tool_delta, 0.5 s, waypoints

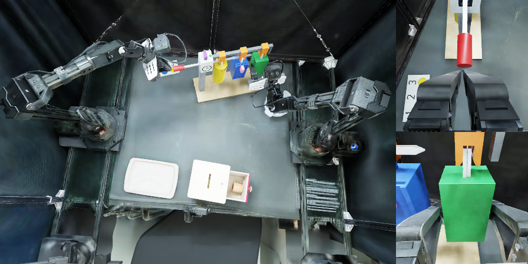R 262 888 549, -20 14 97, 98 -3 21, 55. L -111 813 486, 63 76 14, 22 0 -98, 0. Camera 1054, 0 96 27, 100 0 0

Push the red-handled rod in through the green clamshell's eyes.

R511500507500512499460 L499500502501499500500
